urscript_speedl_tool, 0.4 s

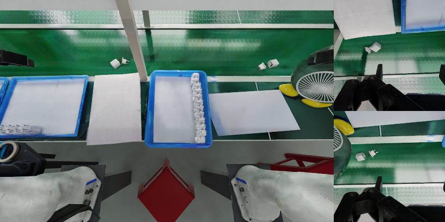R 445 327 266, -1 88 48, -100 -2 2, 87. L -438 348 278, 2 89 46, -100 -1 6, 82. Camera 725, 0 94 34, 100 0 0

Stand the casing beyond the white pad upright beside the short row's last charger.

speedl(in_tool([0.000, 0.000, 0.000, 0.00, 0.00, 0.00]), a=5) # right
rq_move(0) # right
speedl(in_tool([-0.023, -0.015, 0.110, 0.17, 0.09, 0.15]), a=5) # left
rq_move(18) # left
